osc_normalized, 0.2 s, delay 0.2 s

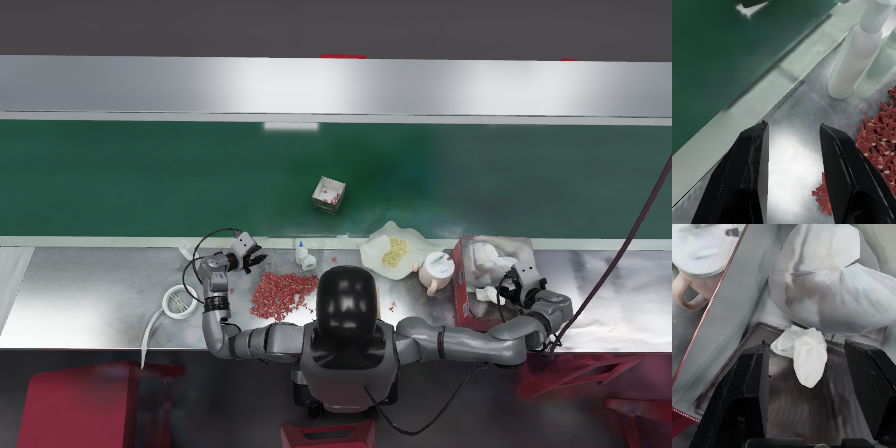R 178 -418 174, 57 22 -79, 35 -93 -1, 44. L 295 252 90, 54 -62 -57, -75 -66 0, 29. Camera -183 35 1167, 47 0 -88, 2 -100 1

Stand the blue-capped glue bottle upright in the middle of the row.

[0.000, 0.000, 0.000, 0.000, 0.000, 0.000, -0.13, 0.029, -0.147, 0.034, -0.014, -0.005, -0.291, 0.26]
